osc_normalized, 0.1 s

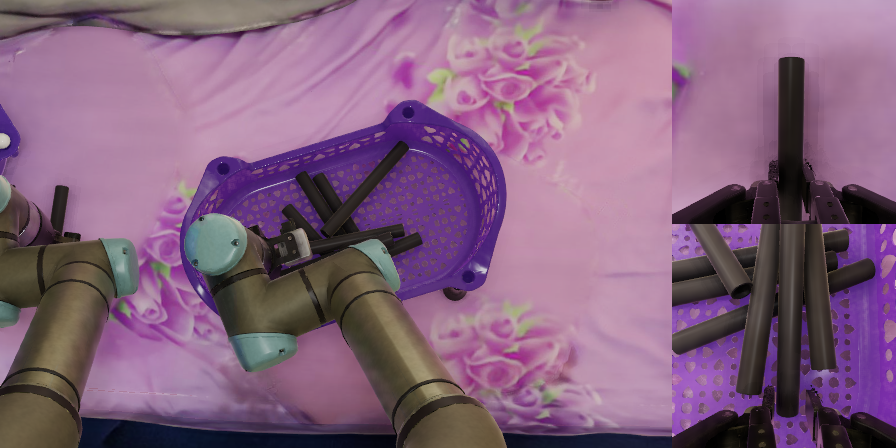R 419 88 40, 7 -18 -98, -93 -38 0, 28. L 436 442 34, 0 0 -100, 0 100 0, 20. Camera 150 -24 1433, 25 2 -97, 7 -100 0

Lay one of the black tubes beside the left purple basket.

[0.000, 0.000, -0.021, 0.000, 0.000, 0.000, 0.36, -0.001, 0.000, -0.016, 0.000, 0.000, 0.000, 1.00]
